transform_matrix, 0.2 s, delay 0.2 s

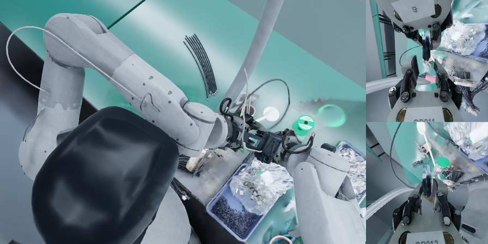R 428 -132 271, 39 50 -77, -78 -26 -56, 21. L 394 -86 298, 64 -37 -67, -76 -20 -62, 38. Camera 17 -169 1094, 31 28 -91, 67 -74 0
right matrix: 0.482 -0.785 0.390 0.428 -0.825 -0.257 0.504 -0.132 -0.296 -0.564 -0.771 0.271; gripper: 0.021
left matrix: -0.093 -0.759 0.644 0.394 -0.906 -0.204 -0.371 -0.086 0.414 -0.618 -0.669 0.298; gripper: 0.038

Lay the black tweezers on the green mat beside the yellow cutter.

right matrix: 0.483 -0.784 0.389 0.428 -0.824 -0.257 0.505 -0.132 -0.296 -0.565 -0.770 0.271; gripper: 0.015
left matrix: -0.081 -0.763 0.642 0.402 -0.911 -0.205 -0.359 -0.089 0.405 -0.613 -0.678 0.289; gripper: 0.039
